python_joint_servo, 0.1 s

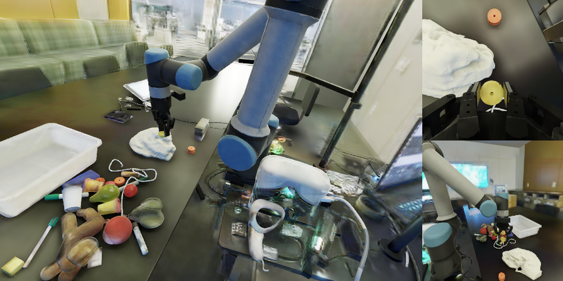R joints -196 -94 139 -133 -97 105, 356 6 166, -7 -11 -99, -86 51 0, 33. Camera 39 666 592, 15 -84 -53, -95 -27 15
arm.servo_j([-3.420, -1.641, 2.421, -2.317, -1.693, 1.826])
arm.gripper.move(0.033)

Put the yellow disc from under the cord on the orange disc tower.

arm.servo_j([-3.641, -1.753, 2.492, -2.267, -1.684, 1.965])
arm.gripper.move(0.000)
